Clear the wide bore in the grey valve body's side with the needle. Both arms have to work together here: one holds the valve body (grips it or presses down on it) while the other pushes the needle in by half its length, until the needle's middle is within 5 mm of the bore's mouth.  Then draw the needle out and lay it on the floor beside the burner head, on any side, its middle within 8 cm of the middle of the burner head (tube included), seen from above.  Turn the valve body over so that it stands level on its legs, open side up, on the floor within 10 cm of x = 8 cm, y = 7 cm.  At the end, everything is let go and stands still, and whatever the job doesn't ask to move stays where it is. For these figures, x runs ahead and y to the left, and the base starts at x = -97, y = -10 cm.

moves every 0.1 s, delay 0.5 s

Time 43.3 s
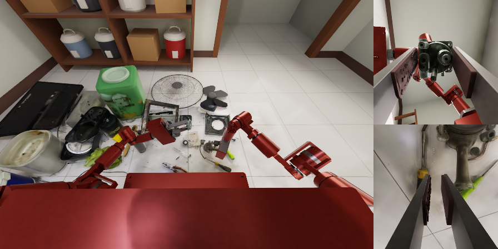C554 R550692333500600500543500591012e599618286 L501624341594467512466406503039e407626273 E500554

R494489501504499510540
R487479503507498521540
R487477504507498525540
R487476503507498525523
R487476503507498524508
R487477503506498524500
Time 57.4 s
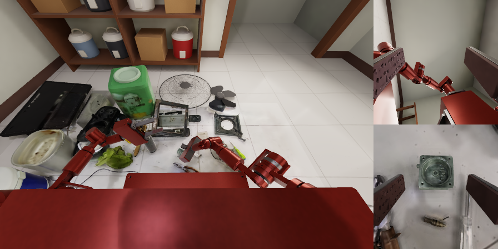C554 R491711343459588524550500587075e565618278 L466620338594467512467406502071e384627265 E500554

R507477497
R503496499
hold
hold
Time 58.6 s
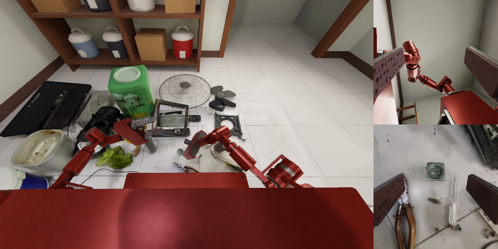C554 R495691340459588524550500587075e576624275 L466620338594467512467406502071e384627265 E500554

hold
hold
hold
hold
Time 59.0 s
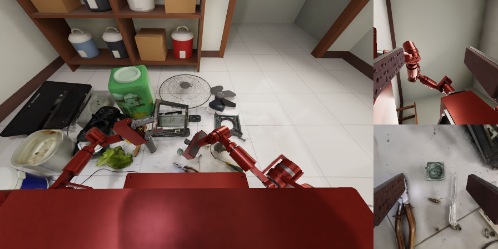C554 R496691340459588523550500587075e576624275 L466620338594467512467406502071e384627265 E500554

done
